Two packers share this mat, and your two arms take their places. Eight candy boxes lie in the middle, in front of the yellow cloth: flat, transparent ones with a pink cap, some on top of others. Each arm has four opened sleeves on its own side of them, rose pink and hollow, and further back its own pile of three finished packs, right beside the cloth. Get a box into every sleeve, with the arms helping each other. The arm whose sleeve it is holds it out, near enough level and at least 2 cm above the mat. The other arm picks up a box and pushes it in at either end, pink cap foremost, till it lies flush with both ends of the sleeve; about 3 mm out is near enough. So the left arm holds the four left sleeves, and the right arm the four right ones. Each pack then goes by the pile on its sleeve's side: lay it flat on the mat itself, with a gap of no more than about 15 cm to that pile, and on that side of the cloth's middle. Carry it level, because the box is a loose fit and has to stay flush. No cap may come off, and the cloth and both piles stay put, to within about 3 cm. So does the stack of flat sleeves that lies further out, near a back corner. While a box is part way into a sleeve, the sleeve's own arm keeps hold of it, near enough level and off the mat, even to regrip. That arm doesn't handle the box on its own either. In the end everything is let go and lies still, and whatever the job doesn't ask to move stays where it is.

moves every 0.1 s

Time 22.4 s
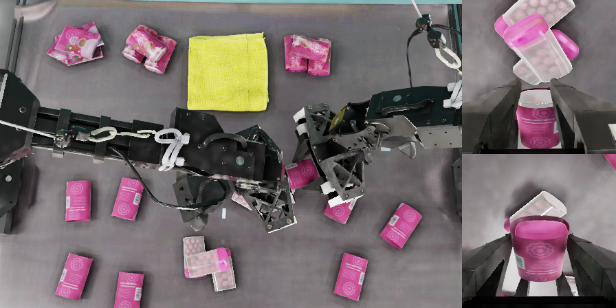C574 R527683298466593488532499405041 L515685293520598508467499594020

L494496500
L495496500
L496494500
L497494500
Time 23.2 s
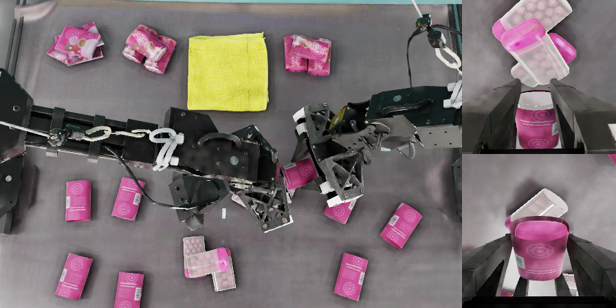C574 R527683298465593488531499405041 L514685293521597508467499594020

L499495499
L501496499
L501498499
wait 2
R501500506500495499490 L497499498
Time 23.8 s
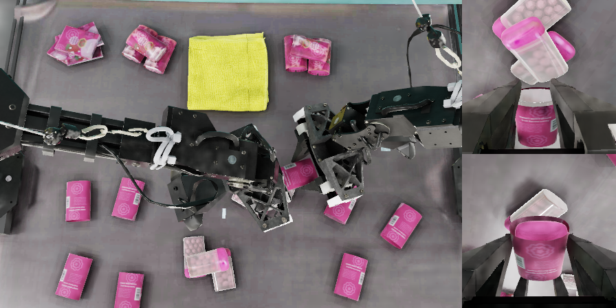C574 R527683298466593488532500405041 L514684293522597508466499594020

R501500511500489500490 L493498497
R503501527499477500490 L482500490
R505502540499467500490 L475500484500502500500
R507502550498459499490 L468500470500504500511
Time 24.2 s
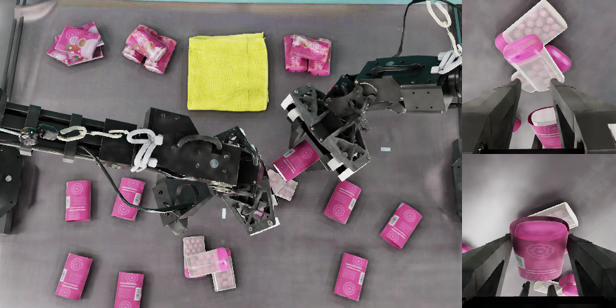C574 R527683307471593478563501423041 L508683290522597508466500594022

R508502553497455499490 L464500461500505500511
R509502554497453499490 L461501454501506501516
R509501555498452500490 L461500453501506501510
R508508547498458499490 L461501454500506501514
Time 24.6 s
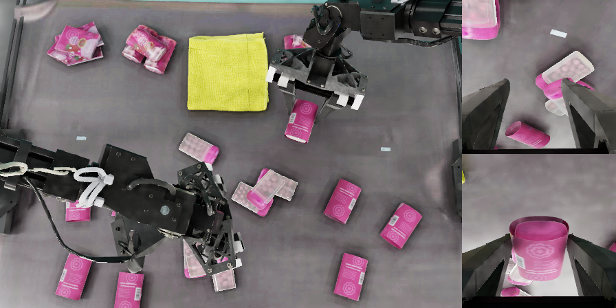C574 R529684325490592463596500472041 L495682276523597507471500596041

R507516541499465499490 L461502456500505501510
R505528524499480499490 L466502463501505501511
R502535512499492499490 L471502468501505501507
R501530505 L479505478501503502506
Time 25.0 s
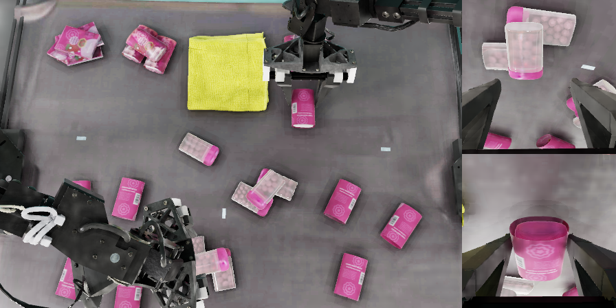C574 R531693332500592460600498496041 L484680263524597506475500597054

R501522503 L486505486
R501511502 L491506493
R502505501 L495506498
R502501501 L497506499
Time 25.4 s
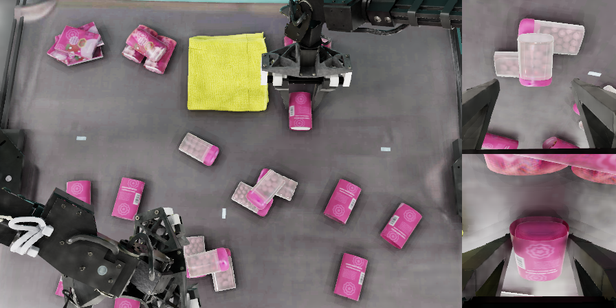C574 R530697333500592461600498496041 L482680261524597506476500597056

R503500501 L497506499
R503501500 L497506499
R503500501 L497506499
R503500501 L497506500
R502500500 L498505499
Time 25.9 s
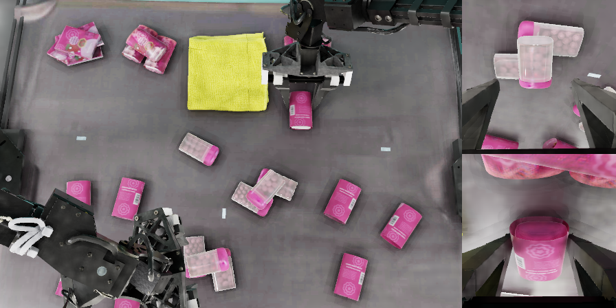C574 R531697333500592461600499496041 L482680261524597506476500597056

R502500499 L498505499
R501500499 L499504499
L500503501
R502500499
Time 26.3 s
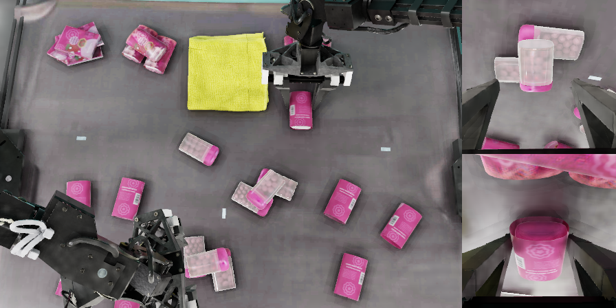C574 R531697333500592461600499496041 L481681260523597506476499597056

hold
hold
hold
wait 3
R500499500500499500517
